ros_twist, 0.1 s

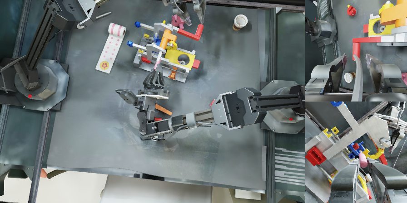R 73 25 138, 99 -5 12, -12 -54 83, 11. L 219 -85 203, -41 -53 -74, 15 76 -63, 37. Camera -196 22 919, 19 1 -98, 9 -100 1

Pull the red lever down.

right_twist: {linear: {x: 0.008, y: 0.000, z: 0.003}, angular: {x: 0.00, y: 0.00, z: 0.00}}
right_gripper: {position: 0.000}
left_twist: {linear: {x: 0.000, y: 0.000, z: 0.000}, angular: {x: 0.00, y: 0.00, z: 0.00}}
left_gripper: {position: 0.037}
